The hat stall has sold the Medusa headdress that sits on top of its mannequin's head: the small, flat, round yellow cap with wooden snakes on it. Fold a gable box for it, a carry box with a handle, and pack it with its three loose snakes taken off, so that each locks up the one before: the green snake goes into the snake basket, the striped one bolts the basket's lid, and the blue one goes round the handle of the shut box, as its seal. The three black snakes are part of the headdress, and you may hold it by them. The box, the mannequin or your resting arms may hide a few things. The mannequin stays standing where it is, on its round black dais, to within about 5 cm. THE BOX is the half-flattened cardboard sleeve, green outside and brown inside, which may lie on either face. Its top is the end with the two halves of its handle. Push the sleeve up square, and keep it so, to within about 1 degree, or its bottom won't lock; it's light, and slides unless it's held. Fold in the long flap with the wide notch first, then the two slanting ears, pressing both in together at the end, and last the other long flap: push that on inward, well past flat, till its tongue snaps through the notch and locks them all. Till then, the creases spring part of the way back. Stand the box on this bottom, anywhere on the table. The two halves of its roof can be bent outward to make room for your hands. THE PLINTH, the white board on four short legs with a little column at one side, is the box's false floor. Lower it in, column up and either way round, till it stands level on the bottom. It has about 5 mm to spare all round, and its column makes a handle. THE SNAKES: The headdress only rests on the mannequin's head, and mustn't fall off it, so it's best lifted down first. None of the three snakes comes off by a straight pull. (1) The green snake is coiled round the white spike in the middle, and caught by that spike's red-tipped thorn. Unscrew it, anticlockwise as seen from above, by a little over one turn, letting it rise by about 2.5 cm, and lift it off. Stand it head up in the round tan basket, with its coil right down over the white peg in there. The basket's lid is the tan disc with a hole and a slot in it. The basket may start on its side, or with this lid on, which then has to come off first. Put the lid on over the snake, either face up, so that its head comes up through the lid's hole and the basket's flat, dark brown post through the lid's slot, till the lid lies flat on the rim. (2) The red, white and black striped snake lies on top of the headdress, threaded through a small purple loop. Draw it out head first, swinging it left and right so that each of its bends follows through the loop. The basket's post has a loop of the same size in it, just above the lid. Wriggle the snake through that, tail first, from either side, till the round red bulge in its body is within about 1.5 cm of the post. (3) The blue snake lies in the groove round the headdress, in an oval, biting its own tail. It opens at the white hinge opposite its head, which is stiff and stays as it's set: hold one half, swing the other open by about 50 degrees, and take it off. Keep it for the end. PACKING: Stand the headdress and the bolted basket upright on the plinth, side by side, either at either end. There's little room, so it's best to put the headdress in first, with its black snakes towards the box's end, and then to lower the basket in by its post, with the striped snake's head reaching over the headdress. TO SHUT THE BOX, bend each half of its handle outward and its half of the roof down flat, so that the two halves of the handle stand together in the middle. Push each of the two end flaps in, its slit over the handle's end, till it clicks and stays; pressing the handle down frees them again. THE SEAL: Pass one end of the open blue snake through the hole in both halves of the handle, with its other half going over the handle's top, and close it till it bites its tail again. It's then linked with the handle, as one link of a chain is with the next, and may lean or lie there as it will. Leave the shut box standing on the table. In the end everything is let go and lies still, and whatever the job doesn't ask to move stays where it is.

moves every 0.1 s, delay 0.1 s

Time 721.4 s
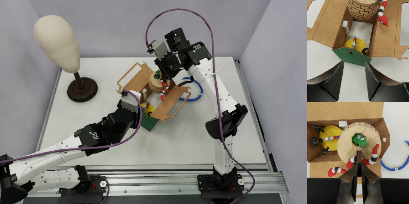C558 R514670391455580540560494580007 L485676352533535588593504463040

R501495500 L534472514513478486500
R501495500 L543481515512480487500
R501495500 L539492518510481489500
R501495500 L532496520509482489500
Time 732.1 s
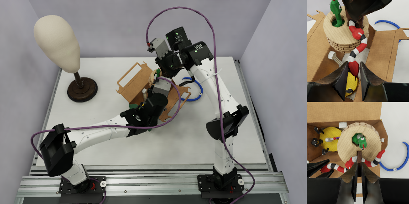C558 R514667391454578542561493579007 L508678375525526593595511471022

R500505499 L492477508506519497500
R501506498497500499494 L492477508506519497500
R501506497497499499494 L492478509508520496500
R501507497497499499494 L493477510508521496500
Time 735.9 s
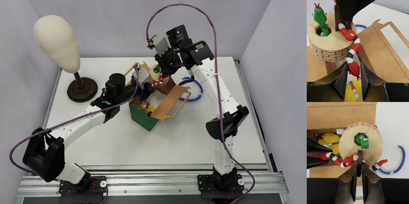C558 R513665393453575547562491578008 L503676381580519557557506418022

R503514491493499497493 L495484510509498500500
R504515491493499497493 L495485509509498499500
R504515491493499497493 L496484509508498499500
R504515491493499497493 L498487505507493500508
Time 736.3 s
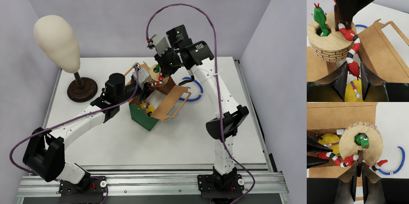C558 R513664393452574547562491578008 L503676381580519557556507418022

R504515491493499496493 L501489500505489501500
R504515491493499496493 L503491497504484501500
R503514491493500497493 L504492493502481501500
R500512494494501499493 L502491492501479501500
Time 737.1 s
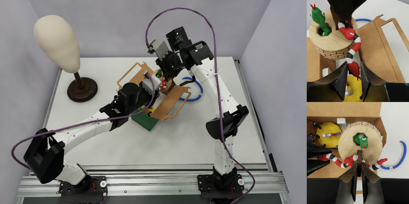C558 R516668390456580540557491582007 L508681377567525570570511429023

R493498504499505505494 L500483494497474496500
R492496508501506505494 L501481497497472495500
R492495510502506506494 L503481500496471495500
R491494511503506506494 L503483501496471494500
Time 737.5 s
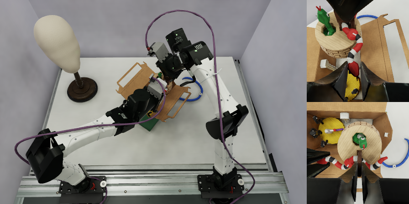C558 R516670388456582536555493583007 L510680373553528580581512443022

R491494511503506506494 L501485501496472494500
R491494512503507506494 L498487499497476494500
R491494512502508507494 L500487499498477494500
R491494512502508507494 L502488499499478493500
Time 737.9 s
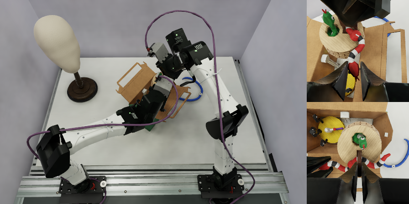C558 R516670388456582536554492584007 L512678374536531588591511459022

R491494512502508507494 L503488499500479493500
R490493511502508507494 L502489498500484493500
R489493511502508508494 L501489497500489493500
R489493512502508508494 L501489496500493494500
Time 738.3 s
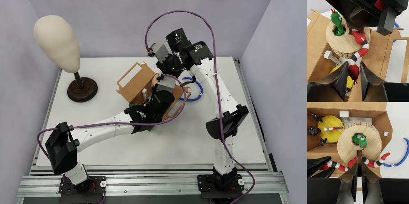C558 R517670387457583535554492584007 L512678375522530593596511474021

R488492515504508508494 L502491494500496494500
R488491515504508508494 L503492494500497495500
R488491515504508508494 L503492494500497495500
R488491515504508508494 L503492494500497495500
R488491515504508508494 L503492494500497495500
R488491515504508508494 L503492494500497495500
R488492515504508508494 L503492494500497495500
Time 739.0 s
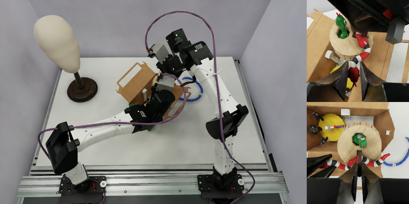C558 R517670387457583535554493584007 L511677375520530593597510476021

R489492515504507508494 L503492495500497496500
R490492514505506507494 L503493496500498497500
R491492513505505506494 L502497497
R492493513505504505494 L501501497
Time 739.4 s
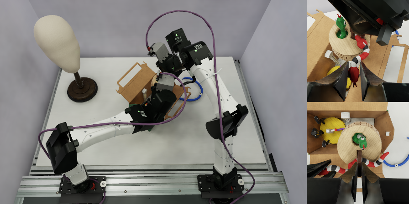C558 R516670387456582536557495582007 L512674375518529594598506480021

R493493512504504504494 L501503497
R493494512504504504494 L502503497
R493493512504504504494 L502502498
R494493511505504504494 L502502498
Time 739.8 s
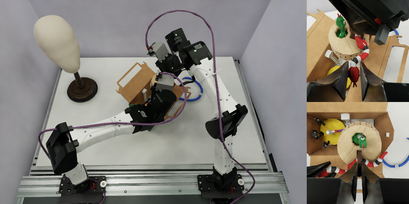C558 R515670388456582536557495582007 L511674375517529594598505480021

R494491511505503504494 L502502498
R495491511505503504494 L502502498
R495491511505504504494 L502503498
R495491511505504504494 L502503498
R495491511505504504494 L502502498
R495491511505504504494 L502502498
R495491511505504504494 L502502498
R495491511505503504494 L502502499501508501507
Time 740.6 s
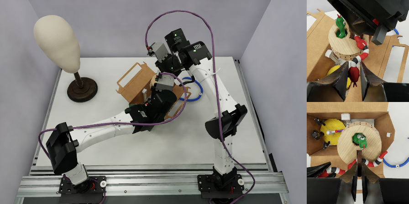C558 R515671388456582536558496581007 L511674374517529594598506480021

R496492511505502504494 L501501500502513501500
R496492510505502503494 L501501501504519502500
R496492509505501503494 L501499501504524502500
R497492509505501503494 L501494502506526501500
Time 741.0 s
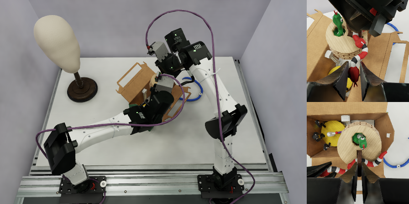C558 R515670388456582537560496580007 L511676375523528593596508474021

R497493509505501502494 L502493502506527501500
R498493508505501502494 L502492503507526500500
R498494507504501502494 L502492503508525500500
R498494507504500502494 L501491504509524499500
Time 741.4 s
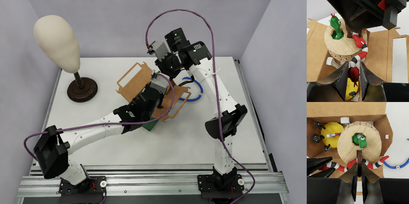C558 R514670389455581538560496580007 L509676377538527589590510458021

R499495506504500501494 L500491503509523498500
R499495505503500501494 L499490504509522498500
R499496504503500501494 L499489504510522498500
R499496503 L498488505510522497500
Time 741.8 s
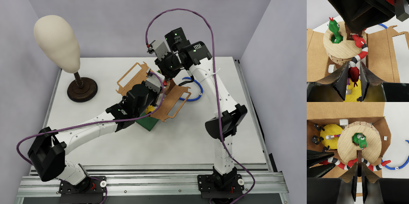C558 R514669390455580539560495580007 L507676379552523582583511445021

R499497502 L498488505511521497500
R500497500 L499488502509517497500
R500498499 L499488501510516497500
R500499497 L499488501510516497500
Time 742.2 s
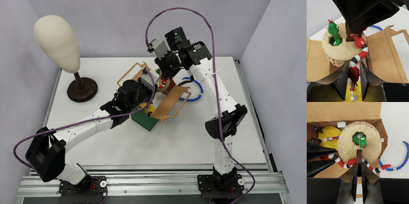C558 R514669391455579541561493579007 L506676382563520575575512434021

R500499497 L499488502510517497500
R500499497 L498487503510517496500
R500499497 L498487503510517496500
R500499497 L499490503510517496500
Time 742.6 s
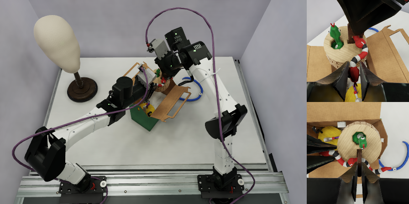C558 R514669391455579541561493579007 L505674384571517568567512427021

R500499497 L501493501509514497500
R500499497 L502495500508511498500
R500499497 L502496498507508499500
R500499497 L502496497507506499500
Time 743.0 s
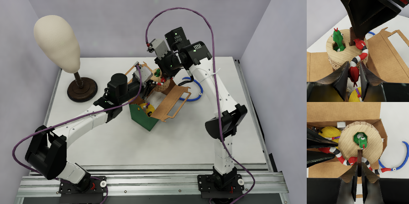C558 R514669391455579542561493579007 L504673385577513563561512422020

R500499497 L502497497507506499500
R500499497 L502497497506505499500
R500499497 L502497497506505499500
R500499497 L502497497506505499500
R500499497 L502497497506505499500
R500499497 L502497497506505499500
R500499497 L502497497506505499500
R500499497 L502497497506505499500
R500499498 L502497498505505499500
